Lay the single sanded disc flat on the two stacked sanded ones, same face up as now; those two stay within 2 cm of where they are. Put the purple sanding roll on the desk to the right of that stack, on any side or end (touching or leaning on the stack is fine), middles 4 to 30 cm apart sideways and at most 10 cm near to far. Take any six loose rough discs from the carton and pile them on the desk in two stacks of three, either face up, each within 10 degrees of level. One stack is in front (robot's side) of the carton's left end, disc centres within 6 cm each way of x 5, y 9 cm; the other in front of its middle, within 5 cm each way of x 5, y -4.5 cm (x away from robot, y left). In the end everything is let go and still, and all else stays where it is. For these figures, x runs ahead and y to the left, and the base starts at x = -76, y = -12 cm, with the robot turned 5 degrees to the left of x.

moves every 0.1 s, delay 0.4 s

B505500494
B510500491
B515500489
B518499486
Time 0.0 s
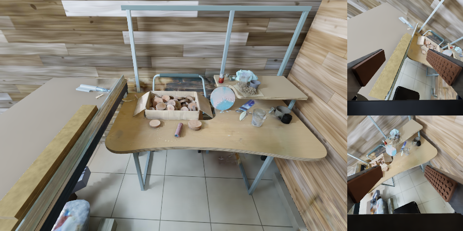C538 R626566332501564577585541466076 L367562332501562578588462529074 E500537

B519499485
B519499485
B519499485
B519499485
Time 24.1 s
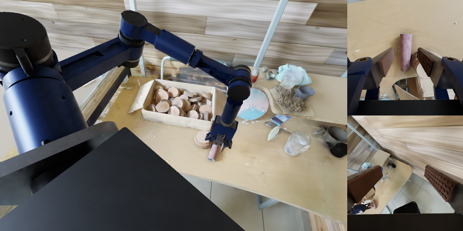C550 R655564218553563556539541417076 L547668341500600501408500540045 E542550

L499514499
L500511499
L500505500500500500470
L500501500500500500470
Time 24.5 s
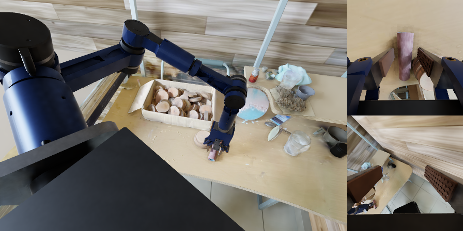C550 R655564218553563556539541417076 L546677341500600501408500540045 E542550

L500500500500500500480
L500500499500501500486
L500500500500501500486
L500500500500500500486
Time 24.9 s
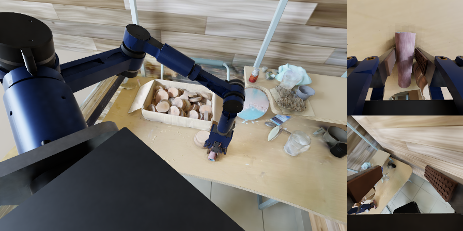C550 R655564218553563556539541417076 L546680341500600501408500540031 E542550

L500496500
L501491499
L502486499
L503482499
L502485500
L501491500
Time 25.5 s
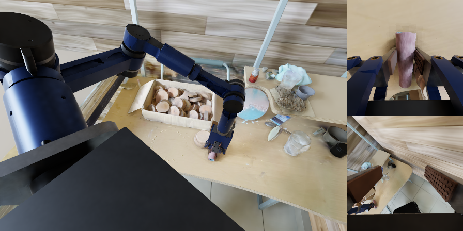C550 R655564218553563556539541417076 L547679340500600501409500541031 E542550

L501496500
hold
hold
hold
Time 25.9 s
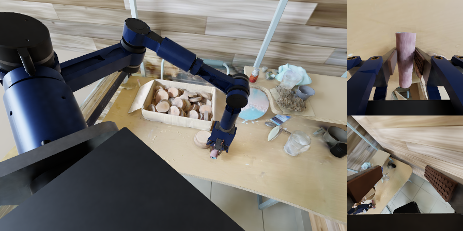C550 R655564218553563556539541417076 L547673340500600501409500541031 E542550

L505501498500499500490
L510502497499498500490
L518505495499497500490
L523508493500496500490
L515512494
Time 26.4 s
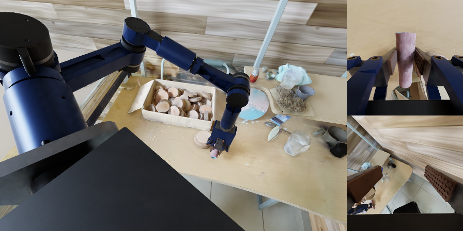C550 R655564218553563556539541417076 L548673340500600501408500540031 E542550

L505515497
L501512498
L500508500
L499504500500500500519
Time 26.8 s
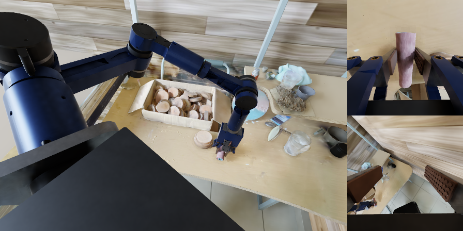C550 R655564218553563556539541417076 L555675338500600501407500536031 E542550

L499501500500500500519
L501501500500500500515
hold
hold
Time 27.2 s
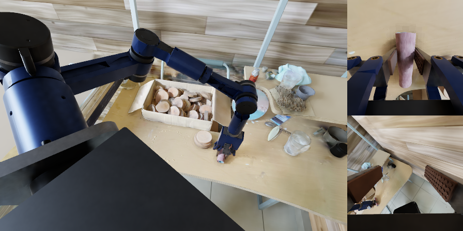C550 R655564218553563556539541417076 L555680338500600501406500535032 E542550

hold
hold
L500492500
L500485500
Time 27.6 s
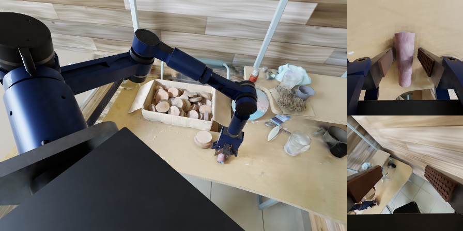C550 R655564218553563556539541417076 L556680338500600501406500535047 E542550

L493477506500497500500
L485471513500494499500
L474468525500489499500
L465467534500486499500
L460473539500485498529
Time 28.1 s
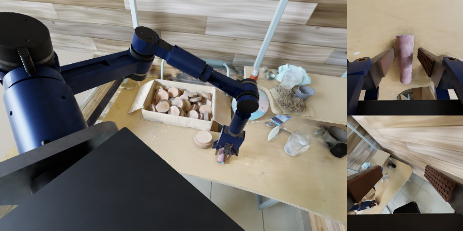C550 R655564218553563556539541417076 L554674338500600500406500534047 E542550

L457479541500484498529
L455483542500484499519
L455485543500484499505
L455487543500484499500
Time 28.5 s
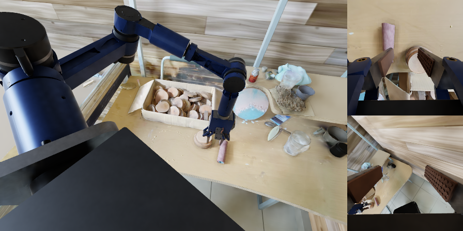C550 R655564218553563556539541417076 L543663348502600500402501518051 E542550

L454488542500484499500
L454489542500485499500
L453490542500485499500
L453489542500484499500
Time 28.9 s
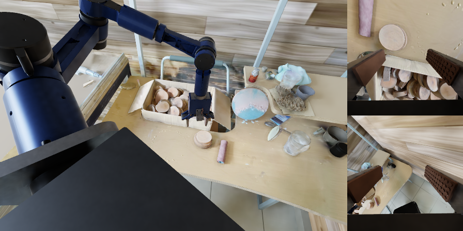C550 R655564218553563556539541417076 L524655365503600501400503495074 E542550

L454489542500484499500
L460491536500486499500
L465493531500488499500
L477503521500492500500
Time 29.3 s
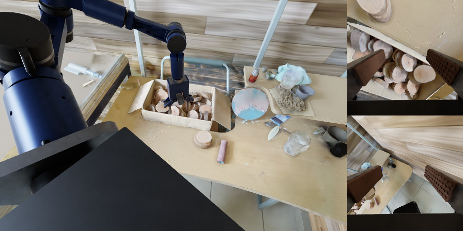C550 R655564218553563556539541417076 L504650383505600501404505472074 E542550

L485512514501495500500
L494514506
L498513500
L499507500
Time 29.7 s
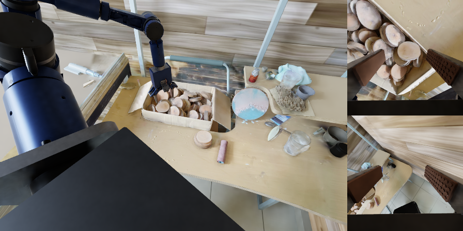C550 R655564218553564556539541417076 L488647397506600502412506454074 E542550

L500502500
hold
hold
hold
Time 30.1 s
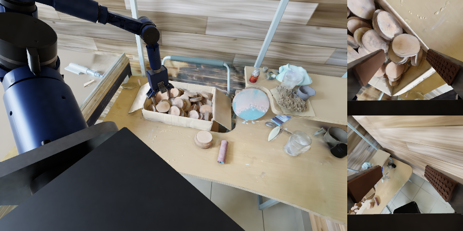C550 R655564218553564556539541417076 L486653399506600503413507452074 E542550

L500506499
L501511499
L501514499
L501516499
L500514499
L500512499
